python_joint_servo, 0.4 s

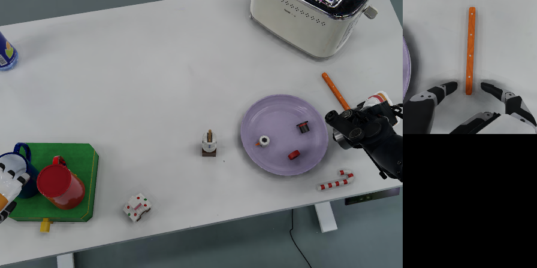R joints 81 -23 -50 53 21 -34 -31, 511 -418 22, 39 18 -90, 32 -95 -6, 33, tips -8 104 205, -9 160 209, -16 119 145, -37 124 145, -55 128 144. L joints -76 80 14 -102 113 18 -10, 392 307 183, 25 -1 -97, 73 -65 20, 33, tips -16 117 185, -11 178 186, 1 134 131, 21 141 129, 39 150 128. Camera 148 9 948, 37 -7 -93, -18 -98 0
right.servo_j([1.422, -0.401, -0.866, 0.918, 0.373, -0.590, -0.549])
right.gripper.move(0.033)
right.move_thumb(-0.008, 0.104, 0.205)
right.move_index(-0.009, 0.160, 0.209)
right.move_middle(-0.016, 0.119, 0.145)
right.move_ring(-0.037, 0.124, 0.145)
right.move_little(-0.055, 0.128, 0.144)
left.servo_j([-1.327, 1.398, 0.241, -1.786, 1.980, 0.311, -0.179])
left.gripper.move(0.033)
left.move_thumb(-0.016, 0.117, 0.185)
left.move_index(-0.011, 0.178, 0.186)
left.move_middle(0.001, 0.134, 0.131)
left.move_ring(0.021, 0.141, 0.129)
left.move_little(0.039, 0.150, 0.128)

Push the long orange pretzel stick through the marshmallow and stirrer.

right.servo_j([1.389, -0.323, -0.949, 0.831, 0.488, -0.567, -0.512])
right.gripper.move(0.018)
right.move_thumb(-0.008, 0.110, 0.204)
right.move_index(-0.009, 0.155, 0.207)
left.gripper.move(0.038)
